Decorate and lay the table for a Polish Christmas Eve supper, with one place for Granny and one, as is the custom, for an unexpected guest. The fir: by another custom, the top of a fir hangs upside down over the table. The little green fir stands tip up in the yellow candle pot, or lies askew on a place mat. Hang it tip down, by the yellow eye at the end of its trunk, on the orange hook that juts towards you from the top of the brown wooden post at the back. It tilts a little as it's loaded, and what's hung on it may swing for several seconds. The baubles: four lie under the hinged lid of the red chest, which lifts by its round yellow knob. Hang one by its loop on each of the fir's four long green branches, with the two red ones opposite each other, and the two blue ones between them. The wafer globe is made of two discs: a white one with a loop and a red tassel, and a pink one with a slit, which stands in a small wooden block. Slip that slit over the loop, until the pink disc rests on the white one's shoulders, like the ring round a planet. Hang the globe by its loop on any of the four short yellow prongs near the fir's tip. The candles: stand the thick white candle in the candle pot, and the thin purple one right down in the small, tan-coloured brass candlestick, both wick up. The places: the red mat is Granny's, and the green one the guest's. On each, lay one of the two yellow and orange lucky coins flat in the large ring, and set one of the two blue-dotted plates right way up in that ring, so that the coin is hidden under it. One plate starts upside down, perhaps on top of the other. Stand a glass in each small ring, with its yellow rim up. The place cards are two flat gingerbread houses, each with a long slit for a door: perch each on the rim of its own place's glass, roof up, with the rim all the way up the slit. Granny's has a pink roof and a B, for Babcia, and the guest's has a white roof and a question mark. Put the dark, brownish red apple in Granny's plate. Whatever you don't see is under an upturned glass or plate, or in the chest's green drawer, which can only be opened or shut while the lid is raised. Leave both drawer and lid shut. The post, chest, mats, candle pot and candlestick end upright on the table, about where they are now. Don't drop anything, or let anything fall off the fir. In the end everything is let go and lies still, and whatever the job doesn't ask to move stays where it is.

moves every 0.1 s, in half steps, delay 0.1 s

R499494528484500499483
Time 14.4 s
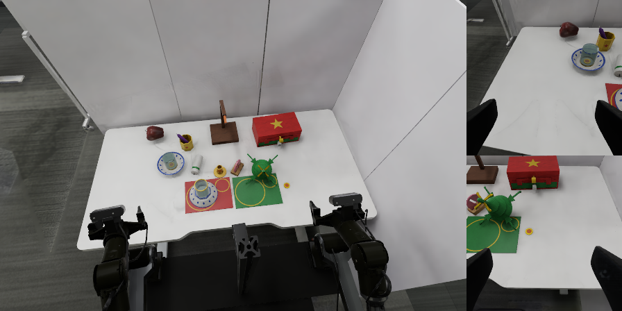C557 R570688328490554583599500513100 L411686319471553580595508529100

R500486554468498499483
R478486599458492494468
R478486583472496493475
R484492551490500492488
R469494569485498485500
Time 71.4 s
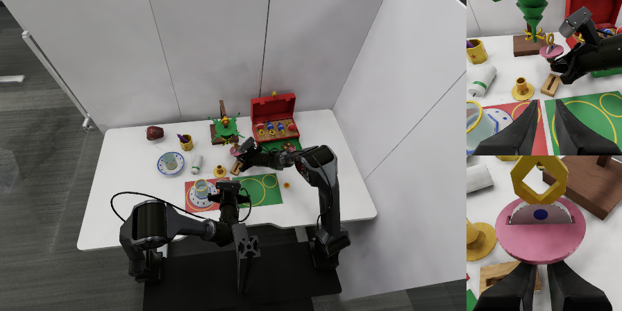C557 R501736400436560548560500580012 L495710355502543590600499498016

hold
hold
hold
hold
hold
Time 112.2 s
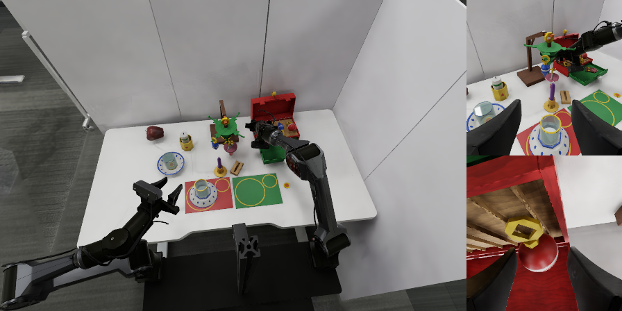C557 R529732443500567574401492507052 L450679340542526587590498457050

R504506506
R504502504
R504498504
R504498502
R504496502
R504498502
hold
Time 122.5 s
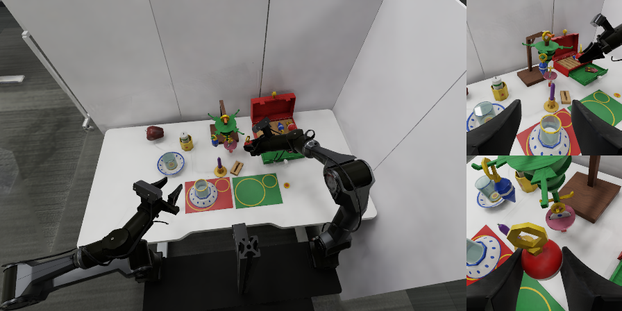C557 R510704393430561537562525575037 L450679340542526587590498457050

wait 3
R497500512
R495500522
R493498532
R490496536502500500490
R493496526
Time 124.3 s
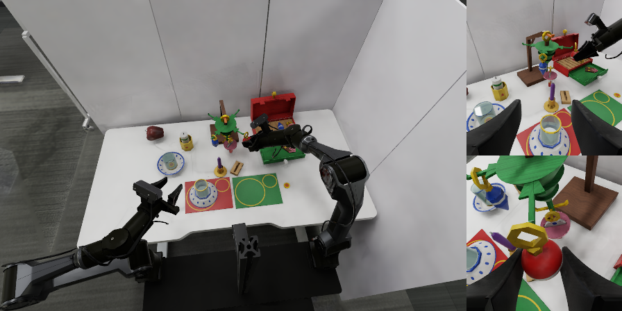C557 R509704398430561537561525575037 L450679340542526587590498457050

R492500506
R485502511500502500490
R479504513
R481506513
R477508513
R477508515
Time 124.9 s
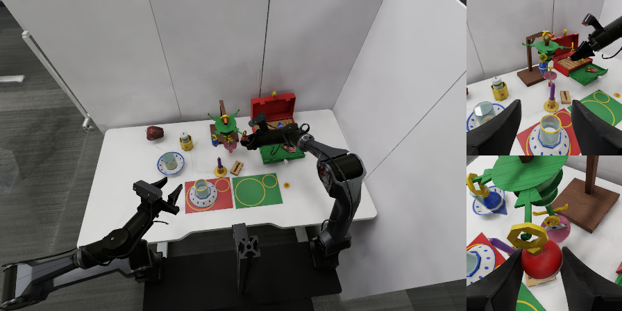C557 R506705400430561536561526575037 L450679340542526587590498457050

R481508513
R485510511
R490506508
R492504506
R494500504
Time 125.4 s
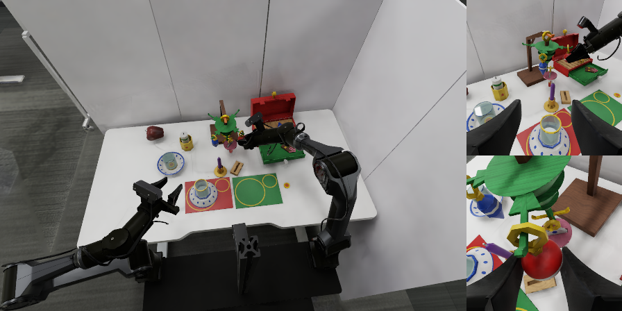C557 R504707402430562536561526575037 L450679340542526587590498457050

R496498502
R496498502
R496498502
R496498502
hold
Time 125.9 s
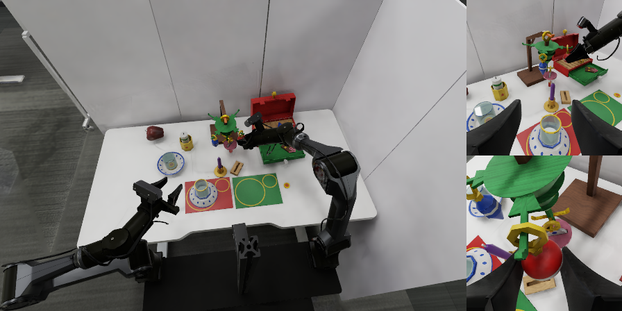C557 R504707402430562537561525575037 L450679340542526587590498457050

hold
hold
hold
R500498500502500500525
R500500500502500500525
R514488493500500500520
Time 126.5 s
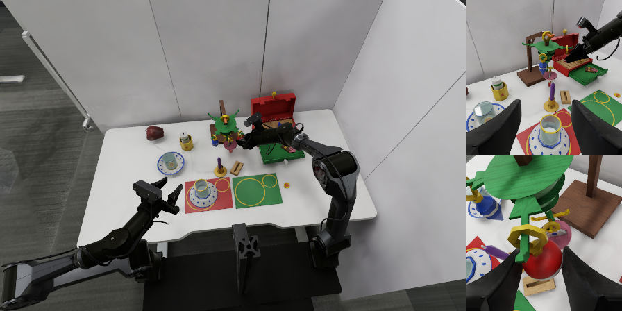C557 R503707402430561537562525575059 L450679340542526587590498457050

R529478483
R551466470492498500500
R570462461486494499500
R605484483477492487500
R632506510471490477500
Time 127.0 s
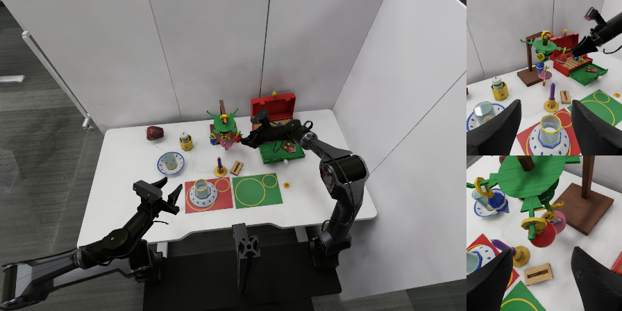C557 R513700400430562534560526575060 L450679340542526587590498457050

R644522545479498467500
R647532567490506462500
R639542580500512458500
R636544588504516456500
R632552592504522454500
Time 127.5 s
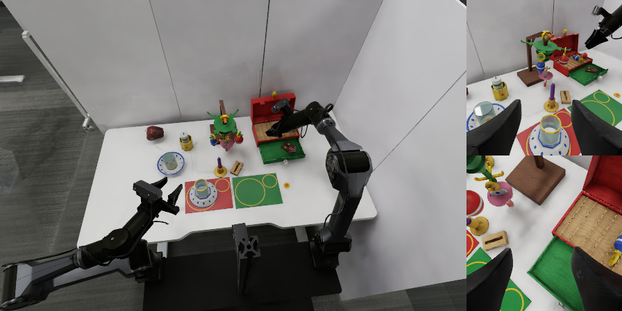C557 R540704415449579534568513572060 L450679340542526587590498457050

R632558594504528454500
R620572591502538454496
R610582589500544454500
R581576566500542462500
R556564543497536472500
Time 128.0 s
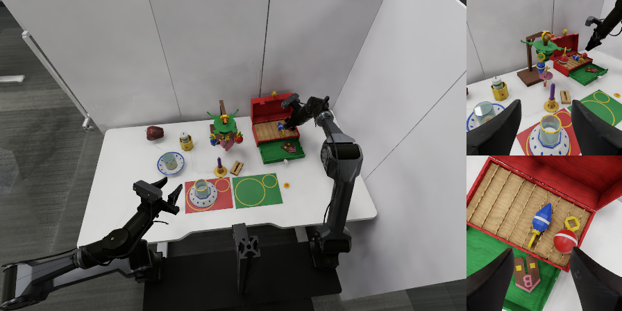C557 R563719433485590542583488555057 L450679340542526587590498457050

R527536521499522484500
R512514511500512492500
R508502506502506496500
R508500504
R506500504
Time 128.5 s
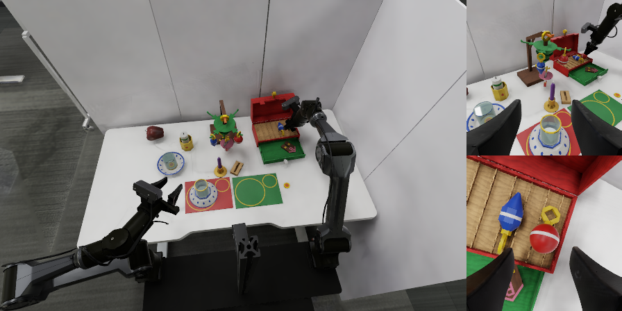C557 R565723435494591542587484547057 L450679340542526587590498457050

R506500504
R506500502
hold
hold
hold
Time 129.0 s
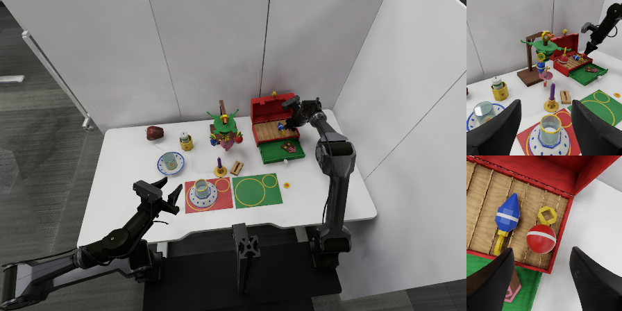C557 R565723435495590542587483547057 L450679340542526587590498457050

hold
R500510506
R500520510498498500500
R499528514
R499534514
R499532514
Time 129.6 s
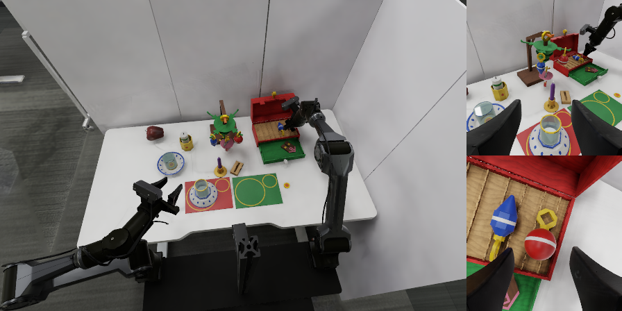C557 R565727437495591542587483547057 L450679340542526587590498457050

R499530514
R499524512
R498520510
R498516506
R498514504
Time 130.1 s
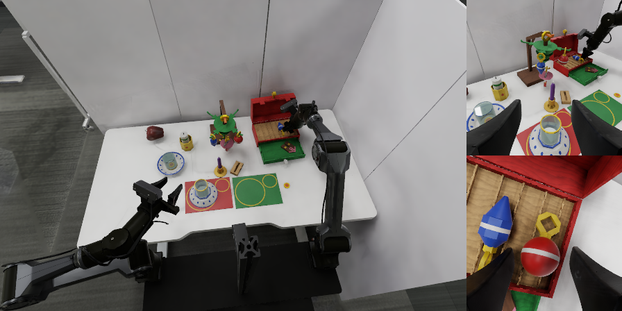C557 R565733439495591541587483547057 L450679340542526587590498457050

R498508502
hold
hold
hold
R500500500498498500460
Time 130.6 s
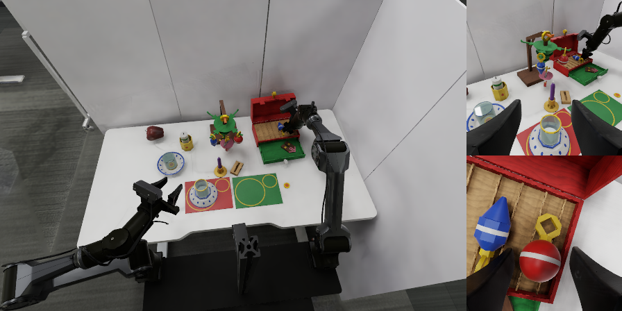C557 R565734440495591542587483547057 L450679340542526587590498457050

R500500500498500500460
R498480498498500502460 L496510506486490505500
R498460496498500502464 L493522512472482509500
R464430490503494512464 L498538510443474513500
R431404485509488522464 L506550506421468514500
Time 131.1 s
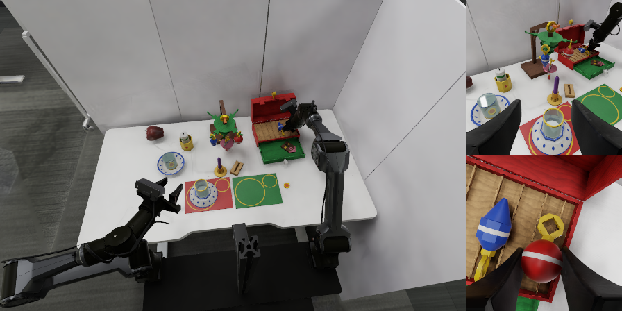C557 R564731439494591541586484548037 L450683342533540586594498465050

R397388467511480533490 L536552498408474504500
R376392444508474538490 L560550491402480494500
R373402420504470540490 L596532500403488474505
R376408408502468540490 L624516512406494458505
R382410399502464538490 L642486542423500438500
